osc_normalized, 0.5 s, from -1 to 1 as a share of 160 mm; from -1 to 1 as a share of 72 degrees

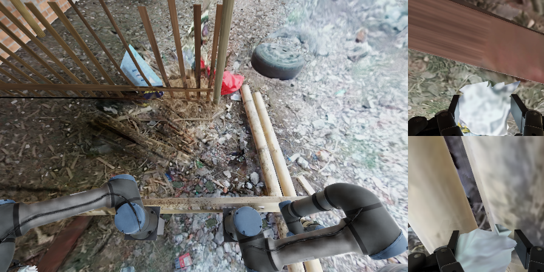R 38 -662 142, 25 -3 -97, 16 99 1, 62. L -241 880 238, 1 -43 -90, 100 1 0, 59. Camera -81 -46 1445, 50 -1 -87, 2 -100 2

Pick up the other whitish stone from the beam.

[0.027, 0.005, 0.000, 0.000, 0.000, 0.000, 0.51, 0.000, 0.000, 0.000, 0.000, 0.000, 0.000, 0.59]
